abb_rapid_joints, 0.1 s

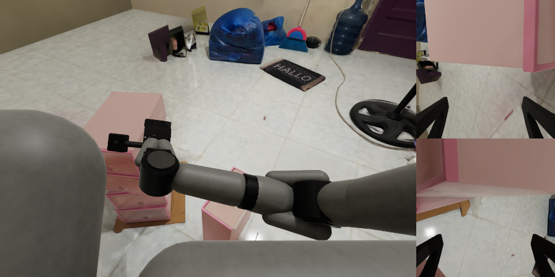R joints -22 -8 -76 -99 -53 77 -35, 465 219 478, 67 30 -68, 73 -11 67, 89. L joints -24 55 10 -37 -30 -77 -41, 500 514 493, 65 -45 -61, -65 8 -75, 75. Torso joints 191. Base. Camera 65 60 919, 69 0 -72, 0 -100 -1
T_ROB_R: MoveAbsJ [-21.7,-8.2,-75.6,-99.1,-53.0,77.4,-34.6], vmax, fine, tool0;
T_ROB_R: g_MoveTo 89.0;
T_ROB_L: MoveAbsJ [-23.7,54.9,10.5,-37.2,-30.0,-76.7,-41.0], vmax, fine, tool0;
T_ROB_L: g_MoveTo 75.3;
Set_torso [191.2];
Set_base [0.0,0.0,0.0];

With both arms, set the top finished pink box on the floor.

T_ROB_R: MoveAbsJ [-21.7,-9.1,-75.9,-98.3,-53.5,77.4,-34.6], vmax, fine, tool0;
T_ROB_R: g_MoveTo 89.6;
T_ROB_L: MoveAbsJ [-22.6,54.9,11.6,-37.6,-30.3,-76.4,-41.9], vmax, fine, tool0;
T_ROB_L: g_MoveTo 76.7;
Set_torso [188.9];
